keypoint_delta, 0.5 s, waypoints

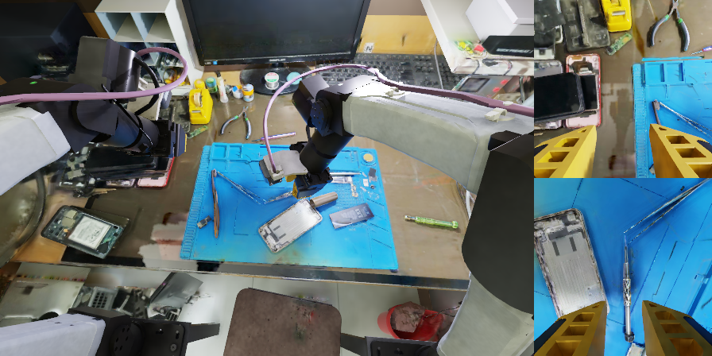R 44 493 254, -36 93 -11, -34 -2 94, 27. L -216 404 309, 4 88 48, 100 0 -7, 42. Camera 546, -2 87 48, 100 3 0

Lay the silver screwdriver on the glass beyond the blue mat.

R494519505506501500505501500 L500500500
